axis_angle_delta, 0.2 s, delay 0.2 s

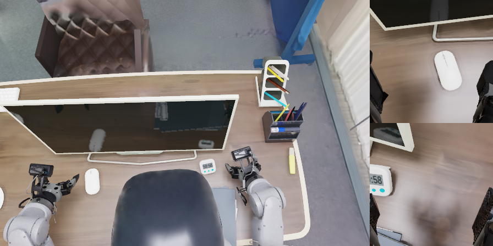R 390 -260 135, 77 18 -62, 25 -97 2, 107. L 353 406 224, 82 -9 -57, -14 -99 -3, 103. Camera 74 -37 1248, 41 -1 -91, -6 -100 -1

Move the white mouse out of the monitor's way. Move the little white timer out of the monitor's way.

right position: -0.8 6.2 -2.6; rotation: 0.29 0.88 -0.37 1.7; gripper: 10.1
left position: -0.4 -2.1 -6.4; rotation: -0.20 0.11 0.97 6.4; gripper: 9.2
